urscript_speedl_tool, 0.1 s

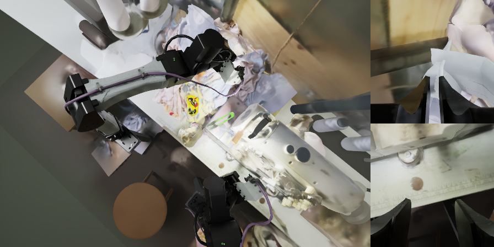R 179 651 -125, 61 67 43, 58 -1 -82, 45. L 140 541 348, 74 42 52, -24 89 -39, 9. Camera 806, 1 99 13, 100 -1 0

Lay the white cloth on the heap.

speedl(in_tool([0.000, 0.000, 0.000, 0.00, 0.00, 0.00]), a=5) # right
rq_move(121) # right
speedl(in_tool([0.000, 0.000, 0.000, 0.00, 0.00, 0.00]), a=5) # left
rq_move(255) # left
